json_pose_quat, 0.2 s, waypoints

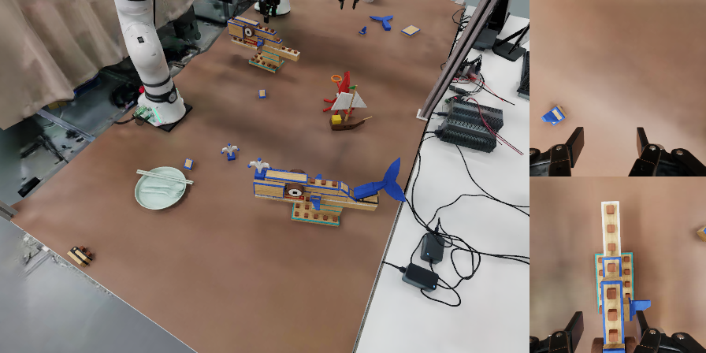R 214 14 238, 0 0 -100, -7 -100 0, 60. L 452 411 172, -1 -1 -100, -84 -54 1, 59. Camera 838 -1160 901, -28 50 -82, 88 48 -1
{"right": {"position": [0.214, 0.014, 0.238], "rotation": [0.002, 0.999, -0.033, -0.001], "gripper": 0.060}, "left": {"position": [0.452, 0.411, 0.172], "rotation": [0.004, 0.878, -0.479, -0.001], "gripper": 0.059}}

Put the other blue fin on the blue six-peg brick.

{"right": {"position": [0.212, 0.012, 0.241], "rotation": [0.001, 1.000, -0.031, 0.000]}, "left": {"position": [0.476, 0.443, 0.161], "rotation": [0.001, 0.917, -0.399, 0.001], "gripper": 0.060}}
